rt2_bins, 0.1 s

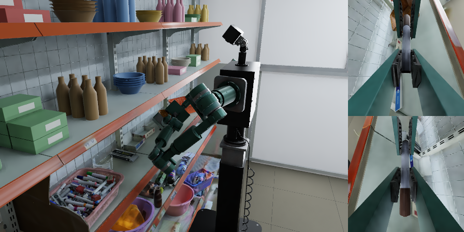R 424 -71 130, 48 65 -59, 77 0 64, 15. L 424 -15 129, 45 -72 -53, -77 -1 -64, 14. Camera -225 1396 779, 35 -87 -34, -93 -37 0

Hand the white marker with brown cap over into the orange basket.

0 128 128 128 128 128 128 255 128 128 128 128 128 128 154
